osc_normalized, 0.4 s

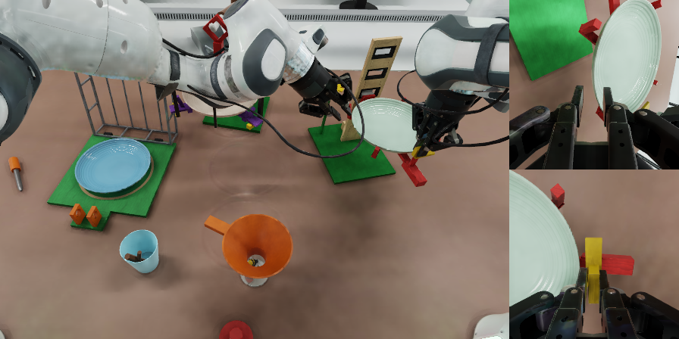R 358 -387 217, 0 -1 -100, -96 -27 0, 10. L 464 -231 231, 5 -69 -72, -3 -72 69, 20. Camera -134 6 728, 65 -4 -76, -2 -100 3

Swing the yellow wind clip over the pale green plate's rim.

[-0.003, 0.000, 0.002, 0.005, 0.000, 0.612, 0.99, 0.000, 0.000, 0.000, 0.000, 0.000, 0.000, 0.54]
